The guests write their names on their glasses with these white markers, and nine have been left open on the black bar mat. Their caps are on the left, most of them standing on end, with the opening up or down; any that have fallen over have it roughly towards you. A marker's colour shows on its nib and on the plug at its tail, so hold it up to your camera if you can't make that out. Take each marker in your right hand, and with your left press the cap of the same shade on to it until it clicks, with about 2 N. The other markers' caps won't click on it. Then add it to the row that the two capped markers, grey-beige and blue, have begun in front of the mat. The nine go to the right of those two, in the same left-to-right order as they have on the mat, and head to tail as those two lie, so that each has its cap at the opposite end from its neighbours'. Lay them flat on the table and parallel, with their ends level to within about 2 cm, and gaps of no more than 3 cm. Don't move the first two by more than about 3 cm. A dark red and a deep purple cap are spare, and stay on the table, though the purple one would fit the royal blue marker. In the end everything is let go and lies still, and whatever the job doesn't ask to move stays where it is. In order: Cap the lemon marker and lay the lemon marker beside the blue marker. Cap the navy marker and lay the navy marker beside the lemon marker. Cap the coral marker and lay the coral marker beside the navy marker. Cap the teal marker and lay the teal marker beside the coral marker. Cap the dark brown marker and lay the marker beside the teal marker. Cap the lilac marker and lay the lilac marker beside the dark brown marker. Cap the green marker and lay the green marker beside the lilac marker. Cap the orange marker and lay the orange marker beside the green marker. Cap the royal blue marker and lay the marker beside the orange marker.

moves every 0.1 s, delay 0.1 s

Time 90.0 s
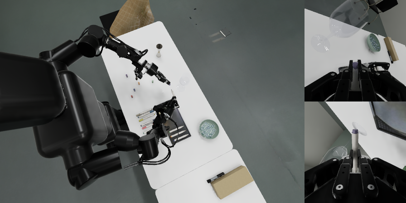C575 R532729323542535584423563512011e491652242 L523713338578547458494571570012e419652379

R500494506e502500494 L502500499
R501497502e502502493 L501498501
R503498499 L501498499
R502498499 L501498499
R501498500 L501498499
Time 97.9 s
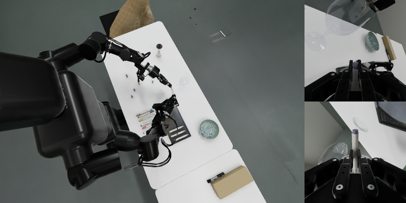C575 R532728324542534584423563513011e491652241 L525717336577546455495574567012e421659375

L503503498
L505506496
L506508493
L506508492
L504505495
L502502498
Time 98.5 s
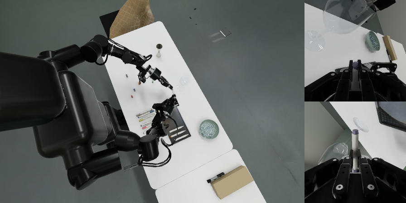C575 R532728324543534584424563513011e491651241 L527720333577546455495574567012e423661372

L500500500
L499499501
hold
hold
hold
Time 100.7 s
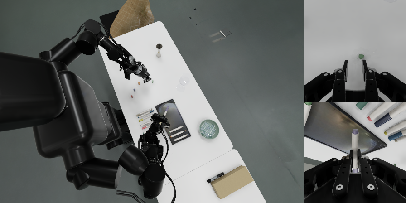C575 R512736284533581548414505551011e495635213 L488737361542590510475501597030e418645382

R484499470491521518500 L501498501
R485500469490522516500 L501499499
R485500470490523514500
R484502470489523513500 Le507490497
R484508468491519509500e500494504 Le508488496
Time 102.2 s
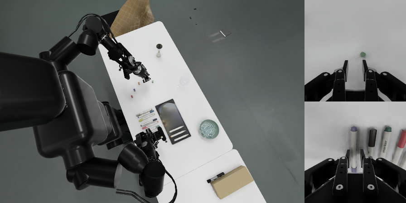C575 R496750252516599506459501591024e496633216 L489736361543590510476500597030e422638380

R501498506
R501498507
R500499506
R500500504
hold
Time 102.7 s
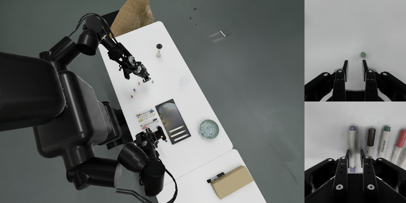C575 R497750253516598507458500591024e496632217 L489736361543590510476500597030e422637380

hold
R500491501
R501482500
R512480504503513500500
R522483507506525500500e498484499
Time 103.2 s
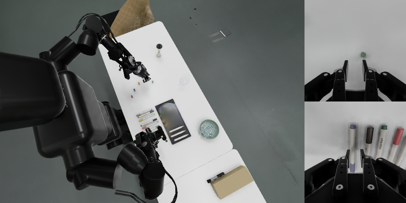C575 R497745254515599508464498593024e495630215 L489736361543590510476500597030e422637380

R524488507508534500500e499490500
R521492506508538499500
R516495505509540500500
R512498503509540502500
R512499502510540502500
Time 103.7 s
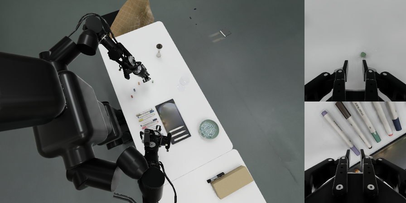C575 R507740257521597511533483593024e495629211 L489736361543590510476500597030e422637380

R512499502510541502500e498511488
R511499502511541503500e498512489
R513499503511539502500
R512500502511540502500
R511501501512540503500
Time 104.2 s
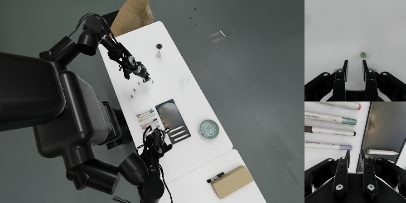C575 R513739260526596514587471539024e494636204 L489736361543590510476500597030e422637380

R511500501512539504500
R514498502512539503500e499506497
R514499503512539503500
R512500503513538504500
R512501502514538504500
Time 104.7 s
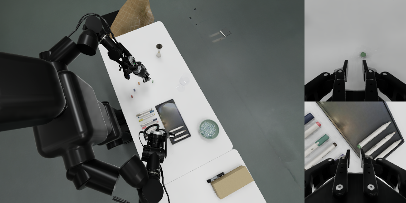C575 R520738262530594516591477464024e493641202 L489736361543590510476500597030e422637380

R512501501514539505500
R513500503514537505500e501502502
R516500504514535504500e502498506
R519497506509523502500
R517497506505512501500
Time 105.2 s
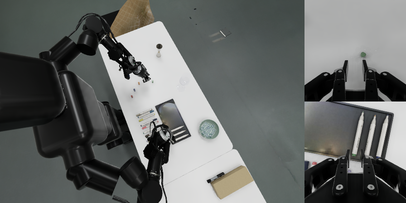C575 R526738263533593519555497416024e492644201 L489736361543590510476500597030e422637380

R510498504502505500500
R503499502e502496504
Re502495504
R500499502
R500499502
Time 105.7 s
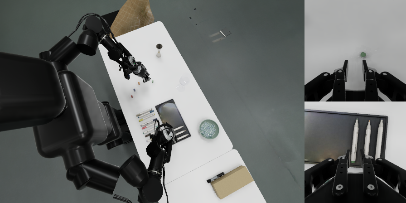C575 R530738264534592518548500412024e493644203 L489736361543590510476500597030e423637380

hold
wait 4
R504502503499500502500 L506501497
R509504505498500503500 L513502494
R514509507496500506500 L516512491
R513515508495500510500e507501536 L517522491
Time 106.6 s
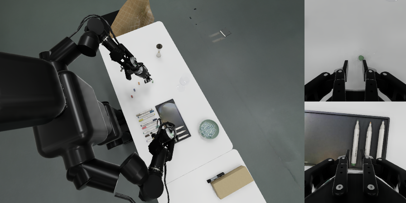C575 R532740265528595516548500413024e494645207 L493738359543590511476500597030e425640377

R510516507497500506500e505501530 L509526494
R508514504498499501500 L502523498
R503512501 L499517500
R500511499 L499512500
R499508499 L499508501
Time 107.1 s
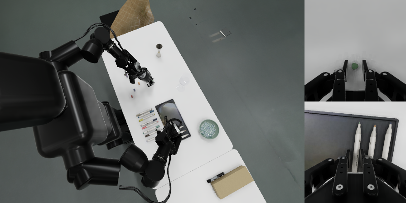C575 R535747267522597513549500413024e495646216 L496747357543590510476500597030e429646373

R500506499 L499506501
R501503499500501500483 L499504500500500500476
R500502499500501500483e501497503 L499502500500500500476
R500501499500500500491e501496503 L499501500500500501486
hold
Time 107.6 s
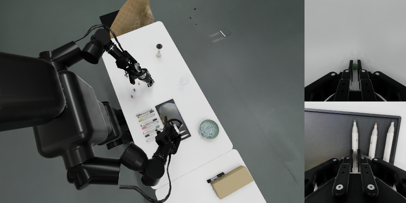C575 R535748267522597513548501412011e495647217 L496749357543590510476500597011e429647373

hold
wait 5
R500491500 L499492500
R500482500 L500484500
R494469505502492497500 L501468492496499496490
R487461510505483494500 L500457483493498493490
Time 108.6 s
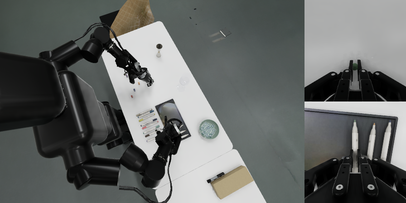C575 R533742267523596514553500415011e495643214 L495743356543590508475503597011e426645375

R483468513507474491500 L499460475486496488491
R481478512508469488500 L499467471479495483491
R477486511507468486500 L495475470475495483491
R477488511507469485500e494490480 L493479470474496485491
R476490512507469483500 L493481469473496486491
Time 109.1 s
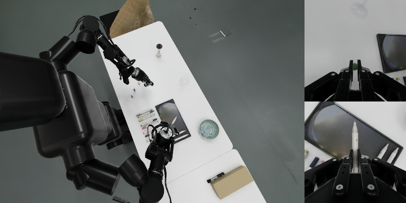C575 R524731275530586541589490456011e493635203 L494727340566573481475545586011e413643384

R476491512506470481500 L493482469473497487491e465528509
R474493512506472480500 L493483468472498488491e467532505
R475494512506473478500 L493484469471499490491
R475494512505475477500 L495486468473500491491
R474493513505477477500 L497486467475501492491
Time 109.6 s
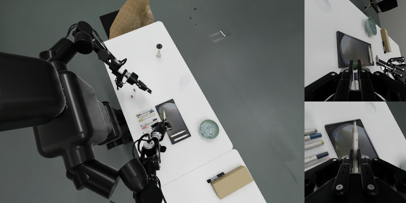C575 R514726281534569564590457499011e491635198 L491717324578543455486582555011e401655387

R473493516503483483500 L499490467483501495491e493530488
R474494516502490489500e499515499 L502495471491500498491e496527488
R481493517502495494500e498515497 L505498478496500499491
R487496512 L507502485
R493497507 L506502494
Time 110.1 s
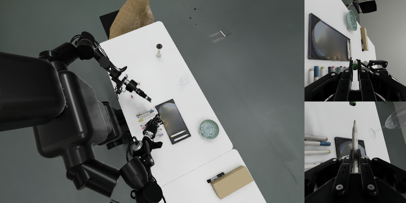C575 R503722289534557575575436515011e492640199 L492715309580527446492593536011e399666382

R497498503 L503500499e499505497
L502499502e497503499
hold
hold
hold
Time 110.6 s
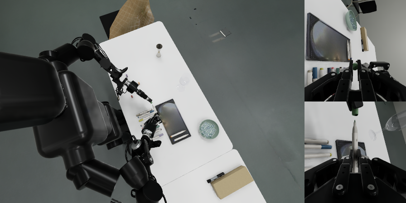C575 R502722290534557575575436515011e492641199 L493715308580527446492593536011e400668381

L501501497
L502503494
L502504493
L502504495
L501500496
L501498497e496505497
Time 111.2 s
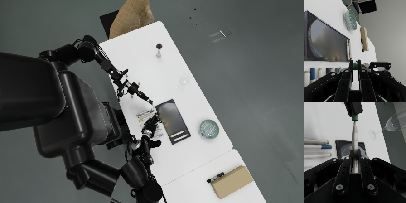C575 R502722290534557575576436515011e492641199 L494716306580527446492593536011e401670379

L500497497e495506498
L500498498
L501501497
L502503496
L501502498
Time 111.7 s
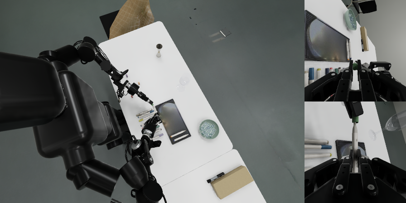C575 R502722290534557575576436515011e492641199 L495716305580527446493593536011e401671378

hold
hold
hold
L502502496
L504504493
L505504490
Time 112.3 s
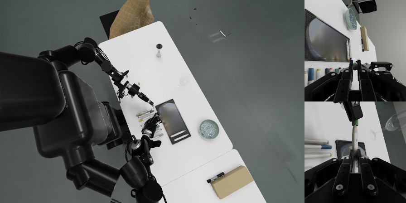C575 R502722290534557575576436515011e492641199 L496716303580527446493593536011e402672377

L506505490
L504503493
L502502496
L500500499
R498500502 L499499500
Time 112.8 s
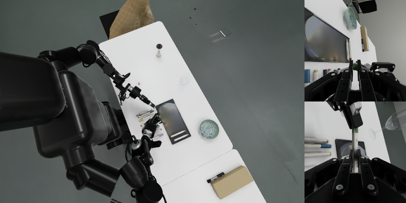C575 R503722290534557575575436514011e492641199 L497718301580527447493593536011e404674375

R498500502
hold
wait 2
L499500500500500500521
L499500500500500500521
R501503492499499500500 L492498505500500500516
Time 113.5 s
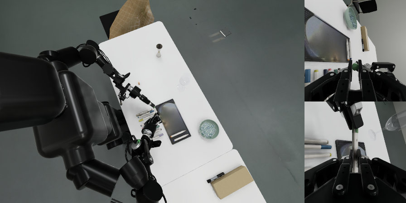C575 R502722291534557575575436514011e492641199 L497718301580527446493593536021e403673376

R504507482e492502482 L486497512
R507512471489494496500e492491481 L478503529507499501500
R507516464479488494500 L473509543513499502500
R510511469475482492500 L475513546522501505500
R511506476475477491504 L479514542529502507500
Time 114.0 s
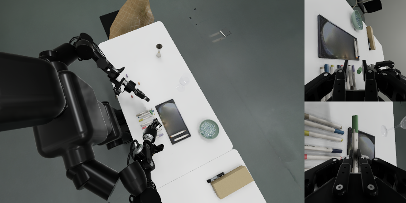C575 R500728278522573565566440545011e490635196 L486721316578540452489584553030e396665383

R512504478475474492500 L484510538531505507500e496472513
R510504479476473494500 L485511537531506508500e500476510
R510504480478472495500 L486510538530507508500
R509506479479471497500e505488524 L485511537529509509500
R509507479480470500500e506494527 L486511538529510511500
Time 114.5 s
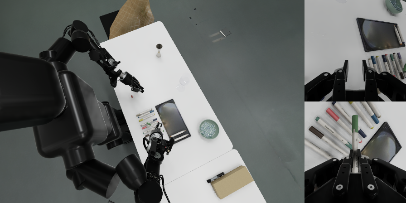C575 R502733266502594534524466591011e493624206 L476728335564573476488540591030e396652389

R508508480481470503500 L486511538528511513500
R508510480482469505500 L486511540523511512500
R507511481483469506500 L486513542519510511500
R506516479486472507500 L488511536512505506500
R505520478488475509500 L492507526505502502500
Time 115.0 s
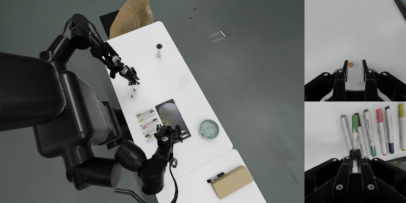C575 R504738255482598499470495595011e495626222 L468735354545589498502502600030e400644390

R503524482493487506500e501523523 L495504514e499491501
R502525489498496502500e500519513 L498502507e504493500
R502519493 L501499502
R501514498
R500509499500501500514
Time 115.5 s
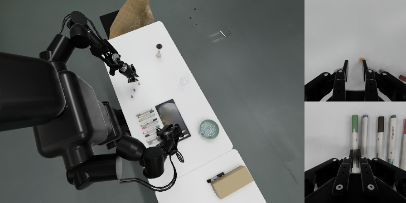C575 R505748250477597490457499590011e496635229 L467736358544590498503501600030e400641390

R501507499500501500514
R502504500500501499510
hold
hold
R502499500
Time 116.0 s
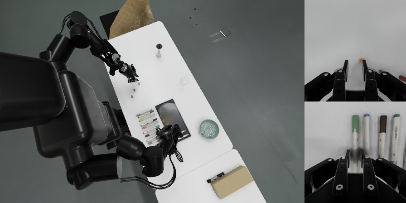C575 R504750250477597490458499591024e496637230 L467736358544590498502501600030e400641390

R502499500
R502500500
hold
R503493500
R505486501
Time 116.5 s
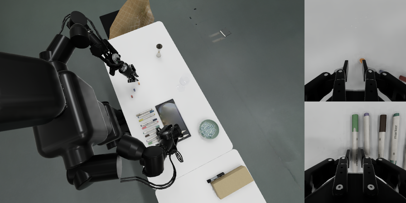C575 R505749250477597490458499591024e496636229 L467736358544590498502501600030e400641390

R520480502503500497500
R533478502507501494500
R542482501513503488500
R544487500517504485500
R540490498516505487500
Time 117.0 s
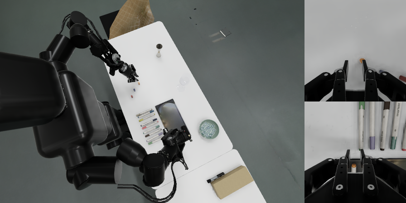C575 R519741251490599504459492591024e496631222 L467736358544590498502501600030e400641390

R539492498515504488500
R528496498509502492500
R519498496503502497500
R509499500
R502500500
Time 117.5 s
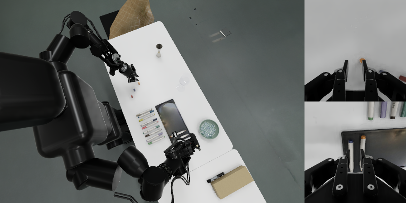C575 R535738250505598521462483591024e495631213 L467736358544590498502501600030e400641390

hold
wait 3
R501502507499500500500 L503502495
R503503512497500499500 L505504489
R506508520491500496500 L505515487
R507513523487499494500 L505525489
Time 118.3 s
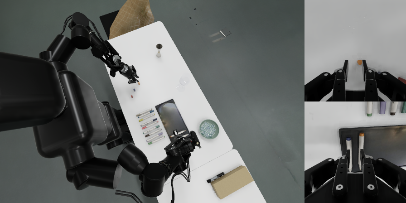C575 R536740253508599514462490592024e496633218 L469738355544590498502501600030e402644389

R504516521491498496500 L501525493
R501518512495499498500 L499521496
R500516503 L499515498e509504496
R499513501 L499511498e509501496
R501508499 L501506499
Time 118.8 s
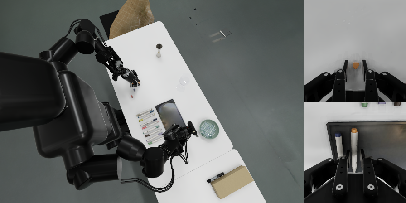C575 R537747260511599505461500592024e496638229 L469748353544590499502501600030e406649387

R501506499 L501504499
R501503500500500500483 L500502499500500500477
R500502500500500500483 L500501498500500500477
R500500500500500500490 L500500498500500500486
hold
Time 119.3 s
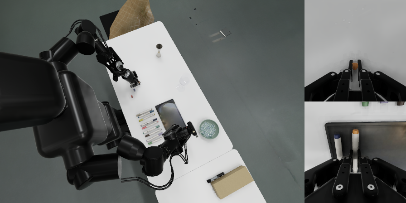C575 R537748260511599505461500592011e496640229 L469749354544590499501501600012e407649386

hold
hold
R501500499500500500504
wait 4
R500491500 L500493500
R500482500 L500487500
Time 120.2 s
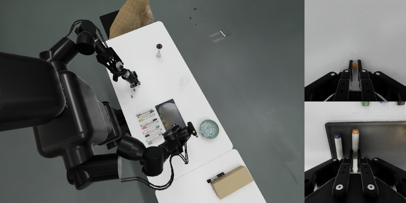C575 R537748259511599505461500592011e496639229 L469749353544590499502501600012e407649386

R501468513504494497500 L508471500500499499490
R500459525508488495500 L514458498498499498490
R499465533512480490500 L526454493493497493490
R499475534515475486500 L533458491490494490490
R494483532515474485500 L535464489486493489490
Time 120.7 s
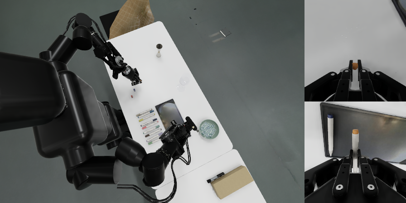C575 R537733271520595525436494576011e496628223 L477731349550586492497511599012e406642388

R496486530514474483500 L536467489484493488490e497492502
R495488530513474481500 L537470492483493489490e499495501
R495490530512475479500e500508489 L537471491483493490490
R493492530511477477500e501513494 L537471491483493490490
R494493530511479476500 L536472488482495490490
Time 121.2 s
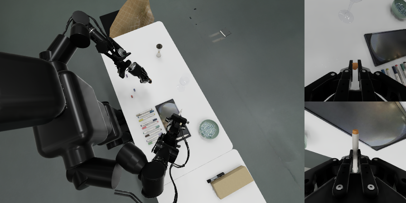C575 R536726288535573558408513538011e495628218 L495715342567569474491543590012e406641388

R493493530510480475500 L536473489481495491490
R493493530509482474500 L537473489481495492490
R493493532508484473500 L538475487484496494490
R492492535508486473500 L539476485487497495490
R491491535506491481500e499523512 L533484484492499496490e517519487
